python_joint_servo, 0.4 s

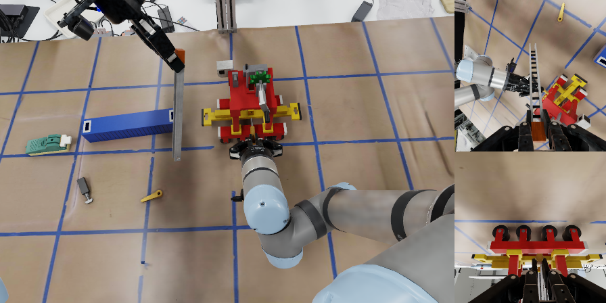R joints 116 -58 129 -209 -109 -164, 529 -63 95, 78 1 -62, -2 100 -1, 11. L joints -93 -111 -66 -110 62 -123, 560 92 366, -27 -47 -84, 75 44 -49, 21. Camera 178 -25 797, 41 4 -91, -2 -100 -6
right.servo_j([2.033, -1.019, 2.245, -3.653, -1.910, -2.865])
right.gripper.move(0.011)
left.servo_j([-1.615, -1.929, -1.143, -1.926, 1.078, -2.145])
left.gripper.move(0.021)

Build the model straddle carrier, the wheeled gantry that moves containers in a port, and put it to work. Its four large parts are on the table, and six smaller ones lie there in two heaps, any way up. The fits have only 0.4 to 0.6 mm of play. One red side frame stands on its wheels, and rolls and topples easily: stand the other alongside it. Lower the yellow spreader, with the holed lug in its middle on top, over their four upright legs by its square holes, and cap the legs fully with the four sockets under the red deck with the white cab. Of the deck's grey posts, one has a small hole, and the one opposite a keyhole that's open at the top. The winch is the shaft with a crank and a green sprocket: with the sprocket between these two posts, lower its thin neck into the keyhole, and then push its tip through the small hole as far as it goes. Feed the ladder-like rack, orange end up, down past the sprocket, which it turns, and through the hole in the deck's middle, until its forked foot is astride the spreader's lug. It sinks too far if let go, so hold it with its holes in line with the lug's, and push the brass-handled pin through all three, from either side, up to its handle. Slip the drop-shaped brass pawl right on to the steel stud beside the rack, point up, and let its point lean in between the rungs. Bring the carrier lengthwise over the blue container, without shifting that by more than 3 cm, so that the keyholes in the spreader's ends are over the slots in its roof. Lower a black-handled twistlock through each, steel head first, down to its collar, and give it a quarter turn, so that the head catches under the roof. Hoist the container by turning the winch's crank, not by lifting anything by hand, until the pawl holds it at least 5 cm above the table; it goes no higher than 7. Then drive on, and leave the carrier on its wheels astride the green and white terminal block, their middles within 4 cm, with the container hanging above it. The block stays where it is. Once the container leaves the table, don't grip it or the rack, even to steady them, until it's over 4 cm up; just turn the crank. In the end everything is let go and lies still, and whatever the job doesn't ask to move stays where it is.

right.gripper.move(0.000)
left.servo_j([-1.728, -1.975, -0.952, -1.720, 0.895, -1.894])
left.gripper.move(0.000)
